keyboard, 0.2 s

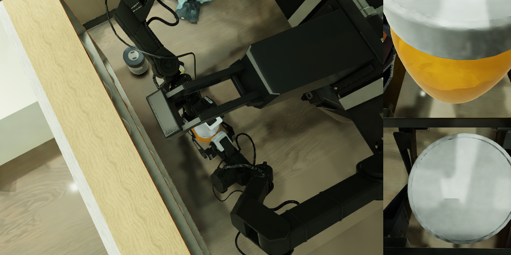R 41 764 144, 35 83 -43, -78 0 -63, 88. L 51 808 133, -58 38 72, 78 -1 63, 101. Camera 1055, 0 98 18, 100 0 0

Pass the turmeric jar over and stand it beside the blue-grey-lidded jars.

R> x21 L> a1 f1 x32
